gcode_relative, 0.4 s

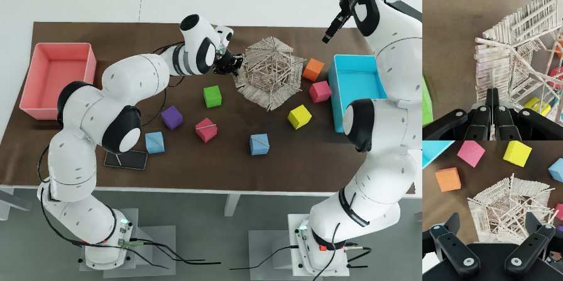R 595 -382 338, -10 22 -97, -79 58 21, 88. L 572 -76 143, 9 -49 -87, 16 -85 50, 3. Camera -175 9 1197, 39 0 -92, 3 -100 1

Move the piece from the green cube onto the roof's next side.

T2 G91 G1 X0.0 Y-0.4 Z0.7 A-0.3 B0.0 C0.3 S0.3
